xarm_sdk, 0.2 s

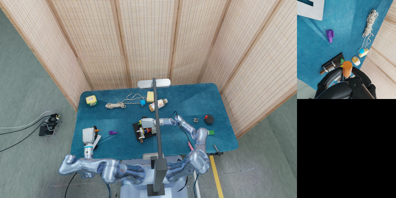R 432 42 98, 28 6 -96, -25 97 -1, 11, tips -27 101 105, -49 110 130, -52 87 95, -55 85 65, -70 83 53. L 333 409 209, 54 -49 -69, 81 7 58, 15, tips 19 102 110, 43 112 135, 38 76 82, 48 74 63, 62 70 51. Camera -181 36 1406, 54 -2 -84, -6 -100 -1
right.set_servo_cartesian([432.3, 41.8, 98.2, -179.5, 16.8, -165.5])
right.set_gripper_position(99)
right.move_thumb(-27.3, 100.8, 104.6)
right.move_index(-49.4, 110.2, 129.7)
right.move_middle(-52.4, 86.8, 94.9)
right.move_ring(-55.1, 84.6, 64.8)
right.move_little(-70.4, 82.7, 53.1)
left.set_servo_cartesian([332.5, 408.6, 209.3, 139.8, 25.8, 75.0])
left.set_gripper_position(137)
left.move_thumb(18.6, 101.9, 109.8)
left.move_index(43.4, 111.7, 135.4)
left.move_middle(38.2, 75.8, 82.4)
left.move_ring(48.3, 74.5, 63.2)
left.move_little(62.4, 70.3, 51.2)

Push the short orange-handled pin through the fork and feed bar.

right.set_servo_cartesian([433.5, 42.7, 99.0, -179.7, 16.9, -165.7])
right.set_gripper_position(0)
right.move_thumb(-27.6, 100.7, 105.1)
right.move_index(-49.3, 109.6, 129.4)
left.set_servo_cartesian([343.2, 402.8, 206.0, 142.3, 26.5, 76.7])
left.set_gripper_position(0)
left.move_thumb(18.9, 101.7, 110.6)
left.move_index(43.3, 111.1, 135.2)
left.move_little(62.3, 70.3, 51.1)
